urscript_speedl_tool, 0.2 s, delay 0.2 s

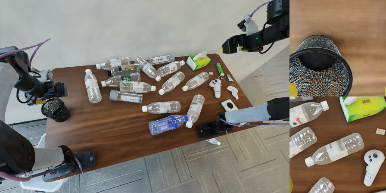R 452 365 470, -12 88 47, 97 1 24, 94. L -317 545 262, 11 98 15, 94 -15 31, 79. Camera 687, 12 87 48, 99 -13 0

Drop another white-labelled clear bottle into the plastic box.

speedl(in_tool([0.000, 0.000, 0.000, 0.00, 0.00, 0.00]), a=5) # right
rq_move(0) # right
speedl(in_tool([0.039, 0.130, 0.055, -0.07, 0.05, -0.03]), a=5) # left
rq_move(27) # left
